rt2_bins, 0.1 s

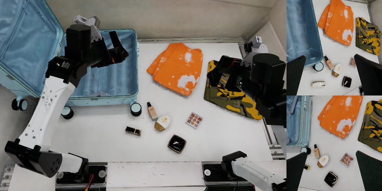R 250 -229 362, 88 19 -44, 6 -95 -30, 95. L 351 146 358, 78 -41 -48, -18 -88 45, 95. Camera -180 37 955, 51 1 -86, -1 -100 -1

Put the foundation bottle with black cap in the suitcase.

0 128 128 128 128 128 128 1 124 121 121 132 130 132 2
